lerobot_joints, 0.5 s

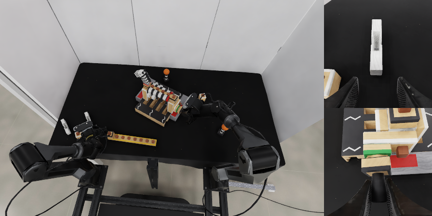R joints 11 79 -44 46 40 -78, 279 -143 122, 33 55 -77, 85 -52 -1, 17. L joints -42 68 -3 -95 -48 37, 205 336 41, 67 37 -64, 49 -87 1, 45. Camera -158 -24 922, 50 0 -87, 3 -100 2
{"right_j1.pos": 10.8, "right_j2.pos": 78.7, "right_j3.pos": -43.9, "right_j4.pos": 46.1, "right_j5.pos": 40.1, "right_j6.pos": -77.9, "right_grip.pos": 17, "left_j1.pos": -42.4, "left_j2.pos": 67.8, "left_j3.pos": -3.2, "left_j4.pos": -95.1, "left_j5.pos": -48.2, "left_j6.pos": 37.0, "left_grip.pos": 45}

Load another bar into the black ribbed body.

{"right_j1.pos": 10.8, "right_j2.pos": 78.7, "right_j3.pos": -43.9, "right_j4.pos": 46.1, "right_j5.pos": 40.1, "right_j6.pos": -77.9, "right_grip.pos": 0, "left_j1.pos": -28.5, "left_j2.pos": 77.7, "left_j3.pos": -2.7, "left_j4.pos": -72.4, "left_j5.pos": -44.0, "left_j6.pos": 22.5, "left_grip.pos": 45}
